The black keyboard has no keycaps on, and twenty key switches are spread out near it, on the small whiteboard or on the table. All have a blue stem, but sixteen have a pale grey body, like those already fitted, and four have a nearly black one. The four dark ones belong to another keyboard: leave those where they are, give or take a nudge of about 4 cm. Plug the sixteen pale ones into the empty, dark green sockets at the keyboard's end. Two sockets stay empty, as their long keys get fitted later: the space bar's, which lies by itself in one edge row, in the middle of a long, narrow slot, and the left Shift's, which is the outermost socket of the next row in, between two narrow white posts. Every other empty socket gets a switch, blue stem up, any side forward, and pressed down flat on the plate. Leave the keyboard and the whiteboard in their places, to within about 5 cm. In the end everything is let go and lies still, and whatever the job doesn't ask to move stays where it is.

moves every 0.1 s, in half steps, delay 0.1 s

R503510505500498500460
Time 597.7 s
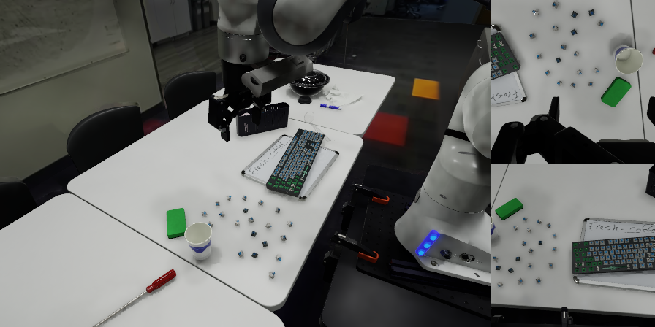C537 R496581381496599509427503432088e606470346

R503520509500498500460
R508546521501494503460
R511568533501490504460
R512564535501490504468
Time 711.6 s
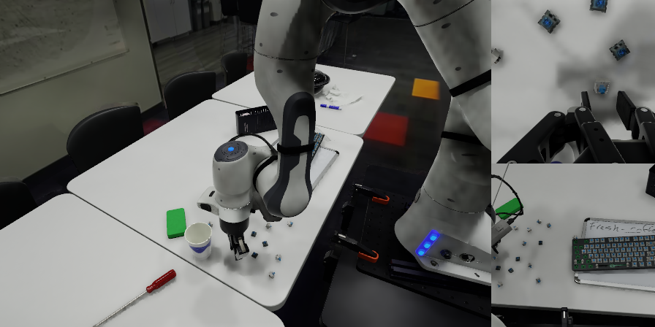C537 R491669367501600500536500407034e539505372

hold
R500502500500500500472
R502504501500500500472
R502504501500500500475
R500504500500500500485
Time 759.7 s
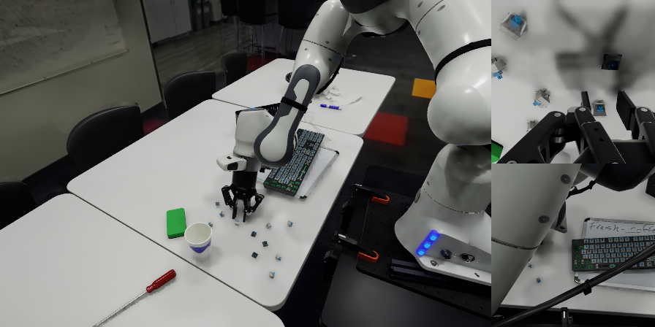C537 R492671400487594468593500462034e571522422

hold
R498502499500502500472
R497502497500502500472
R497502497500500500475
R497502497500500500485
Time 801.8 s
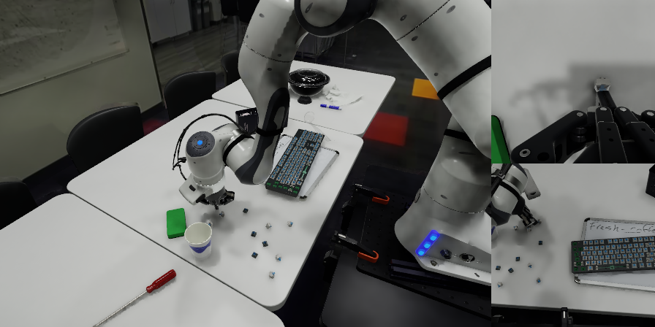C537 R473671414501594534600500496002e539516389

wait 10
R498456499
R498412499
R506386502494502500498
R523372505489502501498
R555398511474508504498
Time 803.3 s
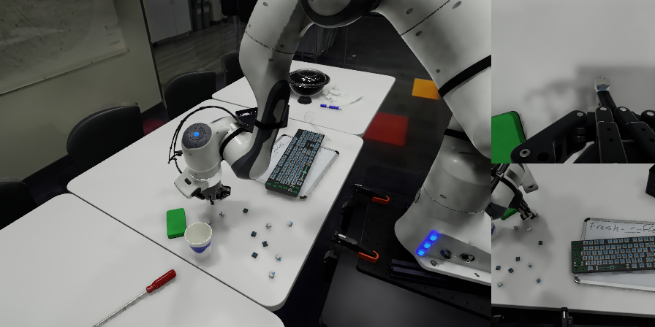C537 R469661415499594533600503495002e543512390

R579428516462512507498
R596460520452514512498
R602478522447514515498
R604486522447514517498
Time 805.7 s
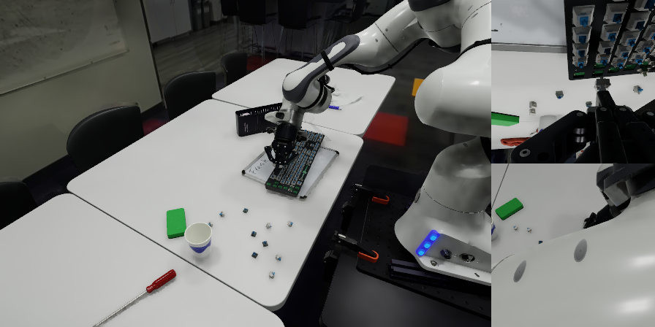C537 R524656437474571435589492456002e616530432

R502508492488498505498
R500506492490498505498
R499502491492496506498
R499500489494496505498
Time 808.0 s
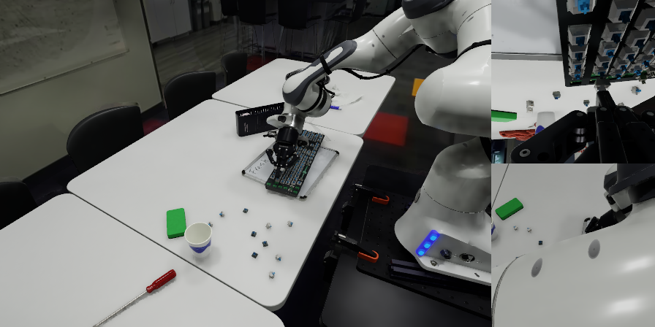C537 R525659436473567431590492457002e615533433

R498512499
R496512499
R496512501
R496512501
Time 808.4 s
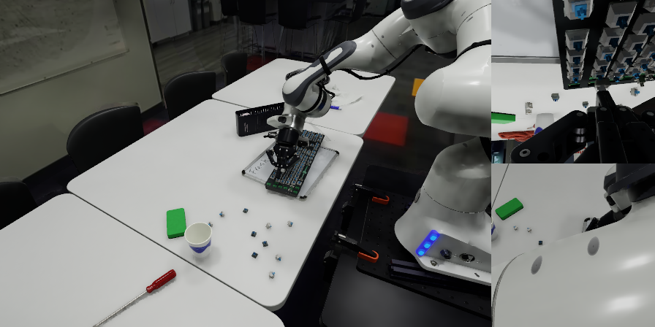C537 R525659436473567431590492457002e615533433

R494512500
R494510500
R494510500
R492508500
R492508500
R492508500
R494508500
R494508500
R494508500
R492504500
R489498496
R489500496
R488504498
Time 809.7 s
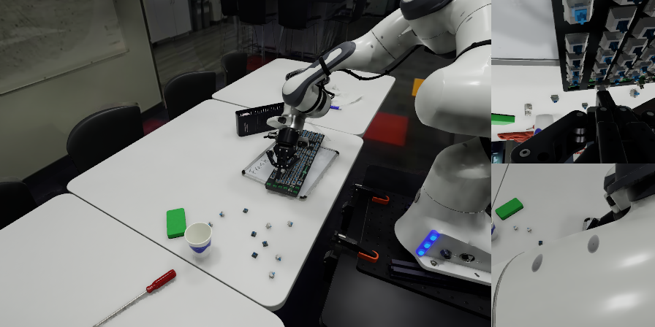C537 R525660436474567431590492457002e615533433

R490504499
R493506502
R495504503
R497502503
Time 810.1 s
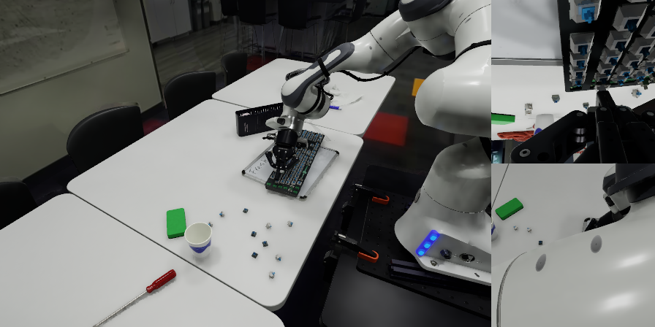C537 R524660436473567431590492457002e614534433

R497502503
R497502503
R497502503
R497502503
R497502503
R497502503
R497502503
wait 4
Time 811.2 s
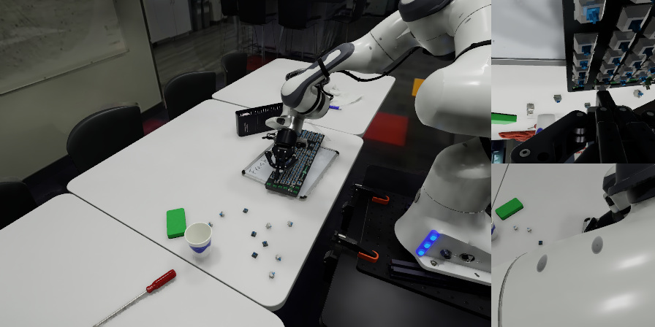C537 R523661436472567431590493457002e614535433

R503500497
R505498497
R505496497
R505496497
R501496496
R499496496
R495494494
R493494496
R493496496
R491496495
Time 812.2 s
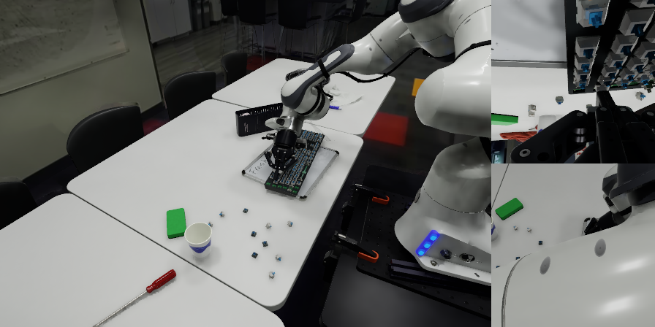C537 R523661436472567432590493457002e614535433

R493496496
R493496496
R493498496
R494498498
R496500499
R498502499
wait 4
R503502497
R508502494497500501498
R513502492496500505498
R518502489495500509498
R520502490493498515498
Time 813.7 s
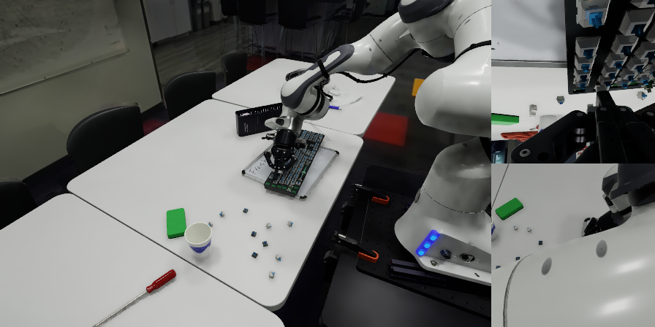C537 R523661436472567431590493456002e615536433

R521502488492498518498
R521502488491498520498
R518502491491498520498
R515502492492498518498
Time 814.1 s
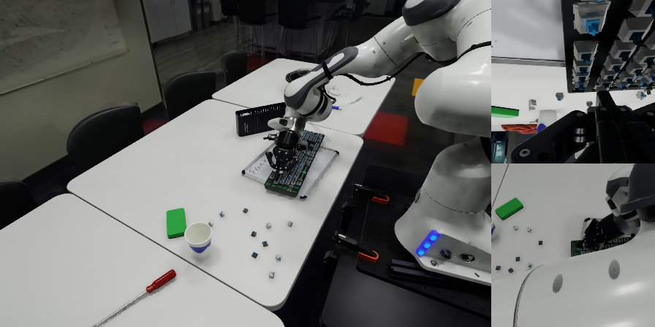C537 R524661436467564430590499457002e618538433

R510502495491498516498
R510502495492498512498
R508502494495498509498
R508502494496498507498
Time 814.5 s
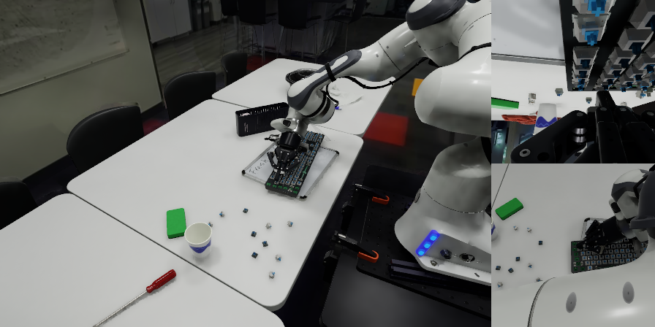C537 R524661436465561429590502457002e621541433

R508502494496500505498
R508502494496500505498
R508502494496500505498
R508502494496500505498
R508502494
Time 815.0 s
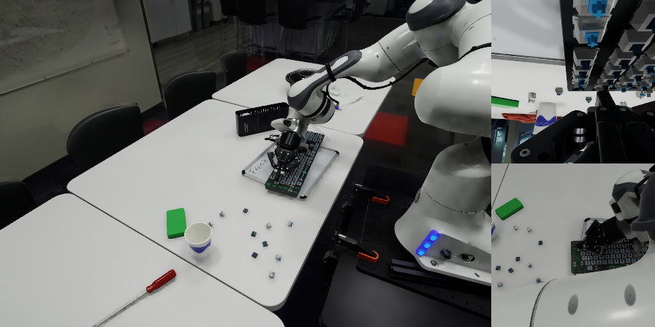C537 R524661436464560428590503457002e621541433

R508502494
R508502496
R505502497
R504502499
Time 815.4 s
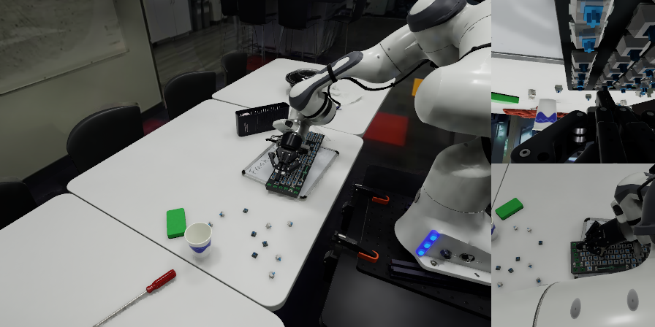C537 R525661435463558428590504457002e622542433

hold
hold
R499498502503498499514
R497494503503498499509
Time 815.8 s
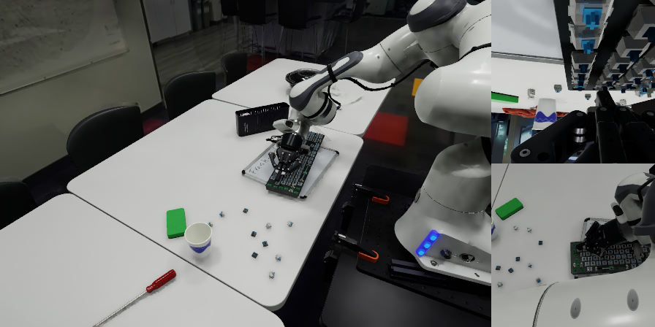C537 R525661435463558427590504457004e622542433

R499476502503498499508
R497458501
R492444500504500493500
R487430496506502487500
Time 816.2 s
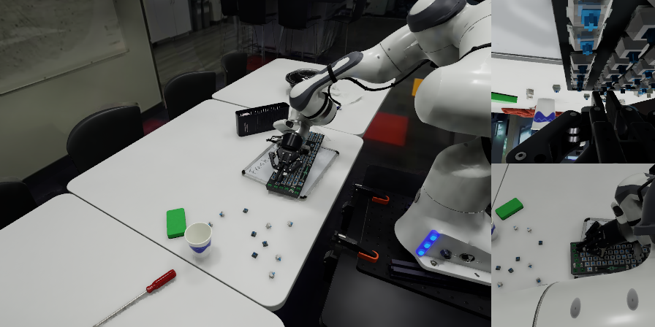C537 R525661435463558427590504457012e621540433

R475432486513508473522
R464442476519514460523
R450458465526518451520
R442470459531518447511
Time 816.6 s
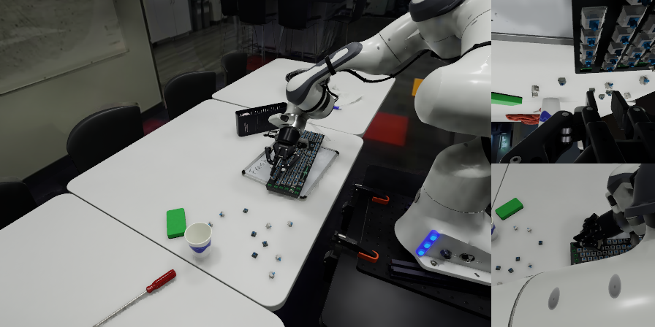C537 R520655433467565431588494453032e617533432

R439476455534518446500
R444482459536520446500
R448486465538522447500
R449486469540522447500
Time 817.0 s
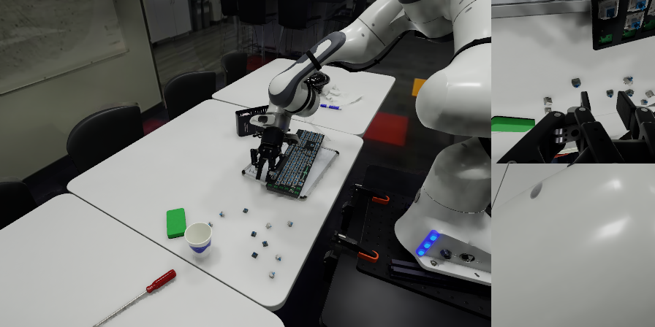C537 R509654426479578442580480443035e602521429

R450486472541524450500
R448484471542524452500
R446482471544526455500
R444482472545528458500
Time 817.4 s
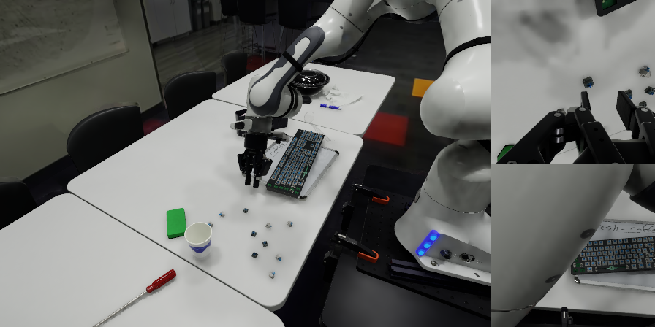C537 R500655420494589455567471432035e583512422

R440480471546528460500
R438480472547528463500
R431482474549530465500
R428482475548530467500
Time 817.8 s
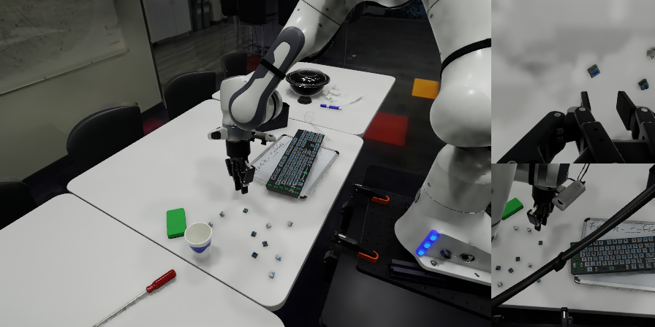C537 R491654414509596473552473419035e565507410

R431496474546530468500
R431508474546530468500
R436526478544528472500
R438544478544528474500
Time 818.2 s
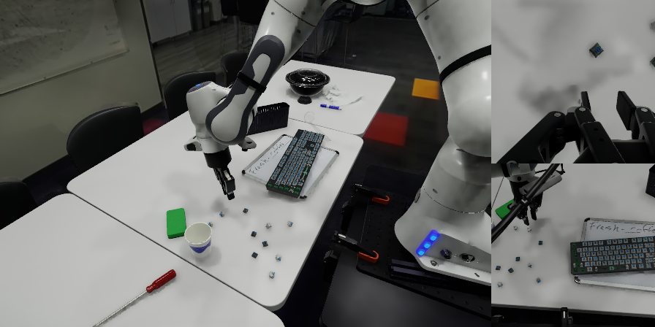C537 R482654408523597491537483409035e551508397

R445558483538524480500
R451562489532520485500
R463550497524516491500
R472544502517512493500
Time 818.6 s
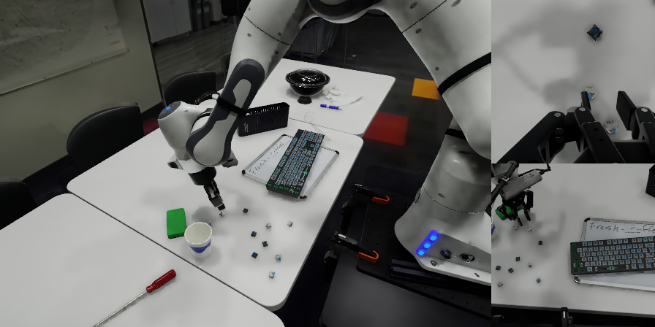C537 R477662405532595503528494404035e541514390

R477538505514510496500
R480530504511508497500
R483528501511506499500
R485524500508504500500
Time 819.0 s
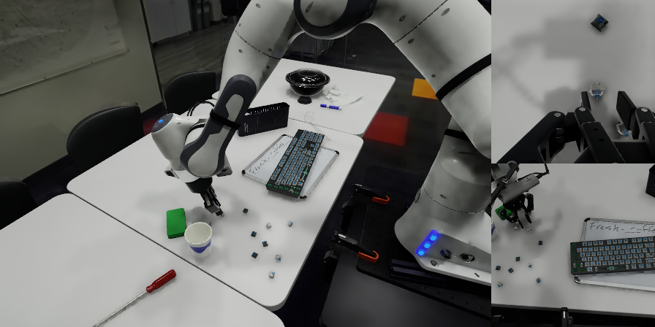C537 R475667405534594505525497403035e537520388

R486524498508502500500
R488522498506502502500
R488522498506502502500
R487518496506504502500
